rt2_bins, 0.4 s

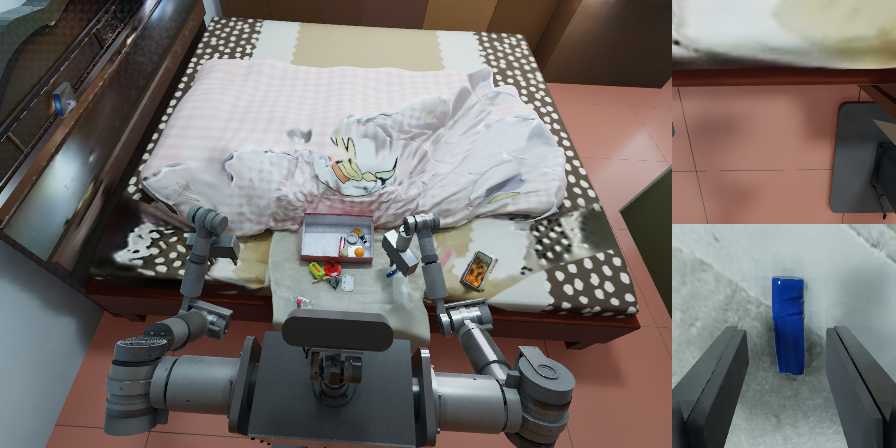R 520 -206 45, 1 0 -100, -83 -56 0, 28. L 460 423 124, 1 -2 -100, 0 -100 2, 80. Camera -112 5 1263, 56 2 -83, 6 -100 2

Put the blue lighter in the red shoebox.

0 126 132 113 129 129 134 170 128 128 128 128 128 128 0
